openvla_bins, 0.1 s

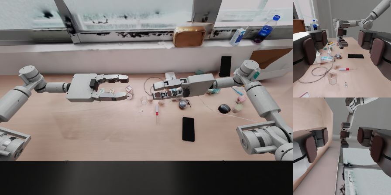R 43 -29 709, -99 13 -7, 0 -48 -88, 83. L -105 -51 703, 100 0 -6, -3 88 -47, 89. Base. Head 0 58. Camera 822, 0 -53 -85

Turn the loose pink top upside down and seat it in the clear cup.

129 129 129 128 130 126 210 125 128 127 128 126 129 217 128 128 128 128 128
